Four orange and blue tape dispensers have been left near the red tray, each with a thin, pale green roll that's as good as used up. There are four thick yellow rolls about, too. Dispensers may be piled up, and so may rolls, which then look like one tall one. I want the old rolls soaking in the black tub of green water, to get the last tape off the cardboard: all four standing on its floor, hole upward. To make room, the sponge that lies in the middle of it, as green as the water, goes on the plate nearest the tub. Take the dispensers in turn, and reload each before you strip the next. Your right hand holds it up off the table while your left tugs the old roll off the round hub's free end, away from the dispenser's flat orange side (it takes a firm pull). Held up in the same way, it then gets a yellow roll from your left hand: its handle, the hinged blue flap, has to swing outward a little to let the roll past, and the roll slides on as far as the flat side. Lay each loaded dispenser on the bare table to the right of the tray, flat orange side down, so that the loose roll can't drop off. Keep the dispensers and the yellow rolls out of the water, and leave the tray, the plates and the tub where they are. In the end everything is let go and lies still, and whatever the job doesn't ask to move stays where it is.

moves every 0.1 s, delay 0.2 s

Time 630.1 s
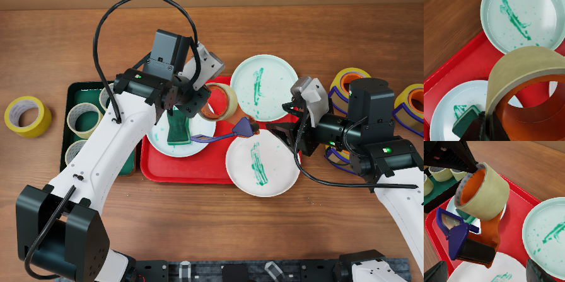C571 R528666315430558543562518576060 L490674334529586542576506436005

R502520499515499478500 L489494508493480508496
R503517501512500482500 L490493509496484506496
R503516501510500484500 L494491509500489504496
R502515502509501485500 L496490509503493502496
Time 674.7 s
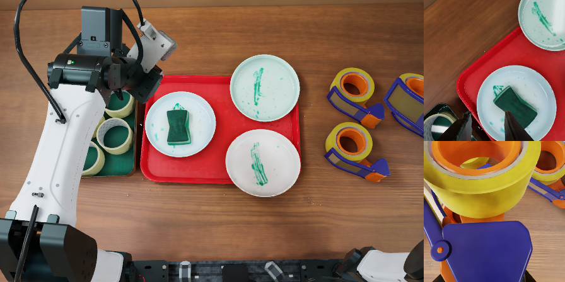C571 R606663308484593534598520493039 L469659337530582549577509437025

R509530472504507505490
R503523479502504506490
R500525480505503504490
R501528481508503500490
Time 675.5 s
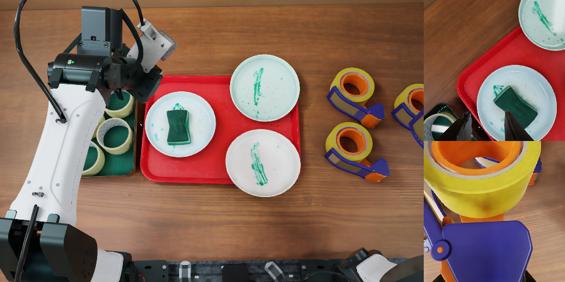C571 R617678294500588547596513476039 L468659338530582549577509437025

R495542477509504500490
R493543480509504499490
R491543481509504499490
R488532488507501503490
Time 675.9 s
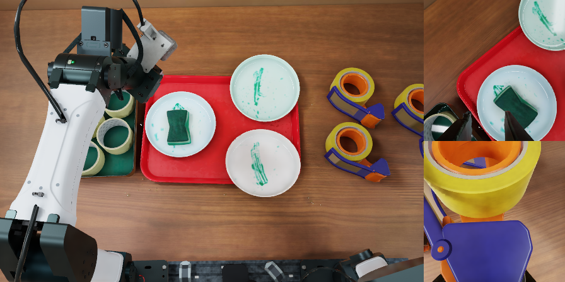C571 R621689286515583554594505467039 L468659338530582549577509437025

R486532492506499504490
R488531496506498503490
R486534495505499504490
R483534496503499507490
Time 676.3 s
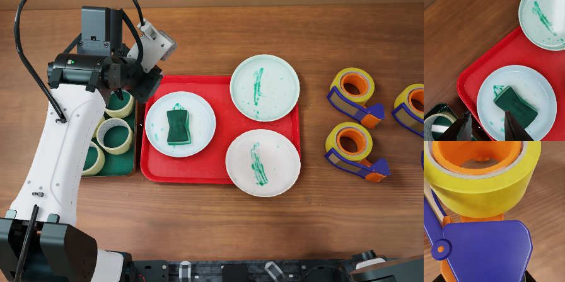C571 R623698281525578558592500461039 L468659338530582549577509437025

R482530499503498508490
R483527501503497508490
R483525501502497508490
R482523501502497508490
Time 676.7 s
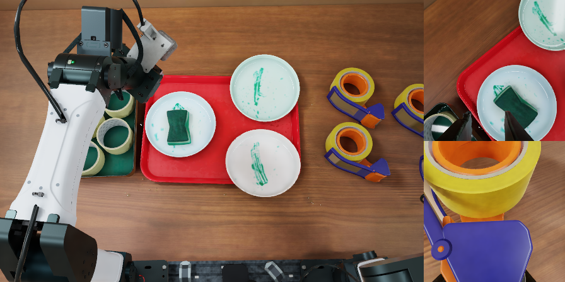C571 R624705279528576559591498459039 L468659338530582549577509437025

R483519501502497508490
R483519501502497508490
R483520502502497508490
R482522502502497508490
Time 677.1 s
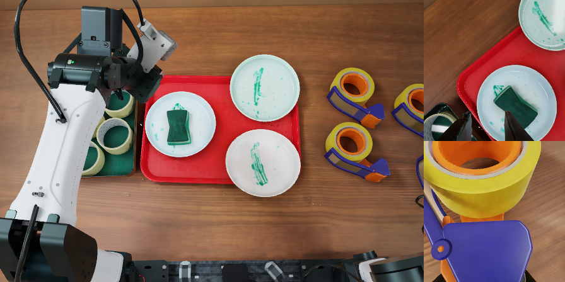C571 R623708279528576559591499459039 L468659338530582549577509437025

R481521502502497509490
R481517502502497509490
R482514502502497508490
R483513502502497507490
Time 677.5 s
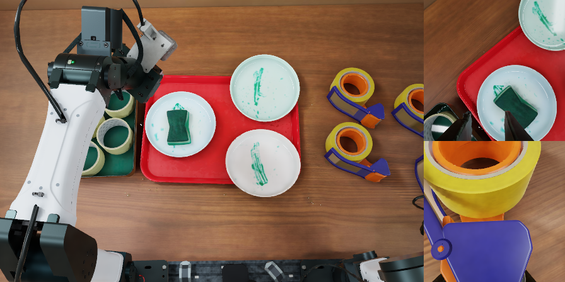C571 R624711279528576559591499459039 L468659338530582549577509437025

R483513502502497507490
R482513502502497508490
R485510501502497507490
R491505501502498504490
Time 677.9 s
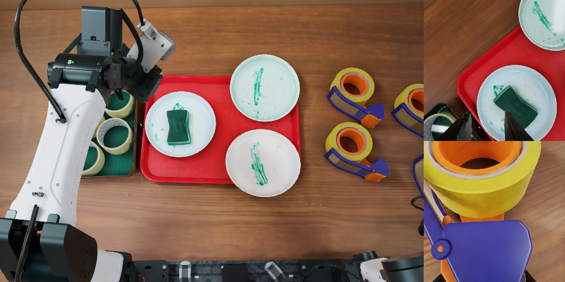C571 R622712279526576560591501460039 L468659338530582549577509437025

R495502501
R497501501
hold
hold
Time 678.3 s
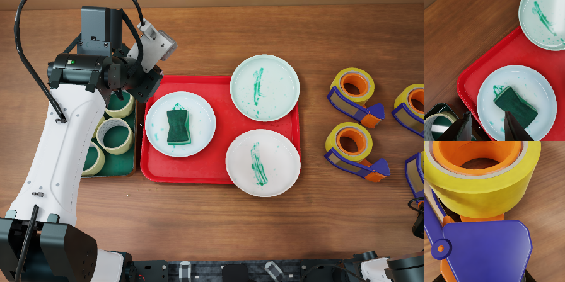C571 R619713279521576562592505461039 L468659338530582549577509437025

hold
R500501499499500500520
R500501499499500500520
R500501499499500500517
R501502497
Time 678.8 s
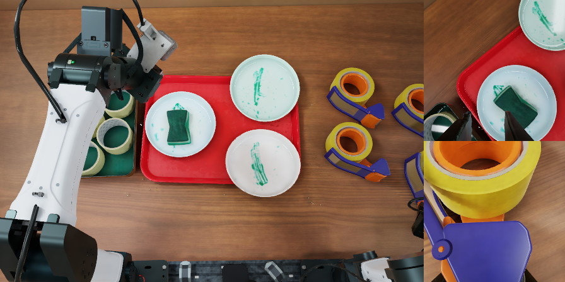C571 R619713280521575563592506462049 L468659338530582549577509437025

R502503497497501500500
R502503497497502500500
R499493488497502500500
R495484480
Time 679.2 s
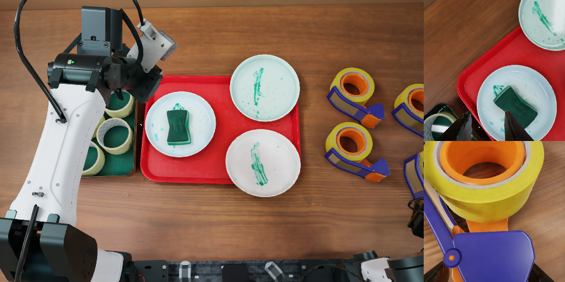C571 R619713280520574564593507463058 L468659338530582549577509437025

R500469479499500495500
R506460484501498492500
R509448492502497491500
R509439498502497492500
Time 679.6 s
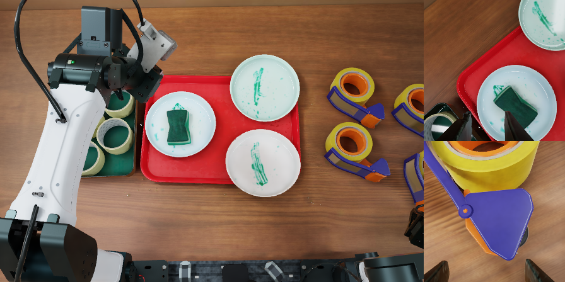C571 R614709274517578560590512459058 L468659338530582549577509437025

R511453502502497491500
R511472502502498492500
R505490501501499497500
R503494501
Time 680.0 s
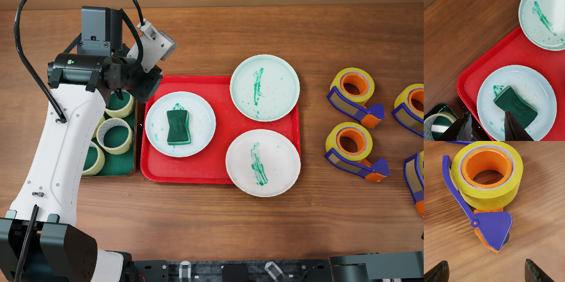C571 R616695272520577561592507461058 L468659338530582549577509437025

R504494501
R505493501
R504494501
R503496501
